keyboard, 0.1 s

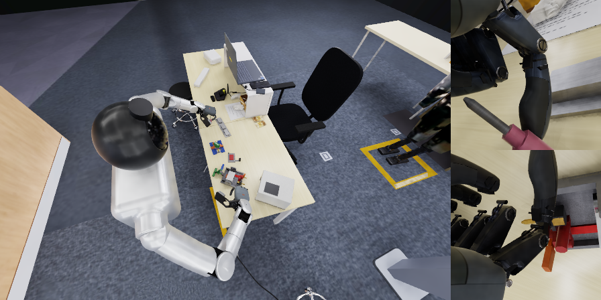R 34 1010 334, -34 94 2, 6 0 100, 38, tips 22 90 51, 6 152 133, -22 87 78, -43 102 82, -63 120 75. L -113 1048 991, 1 100 3, -97 1 -24, 9, tips 20 -60 64, 13 -123 130, -18 -101 59, -38 -117 63, -56 -130 67. Camera 1081, 0 83 56, 100 0 0

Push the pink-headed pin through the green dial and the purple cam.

R> z2 L> f1 s6 k2 x9
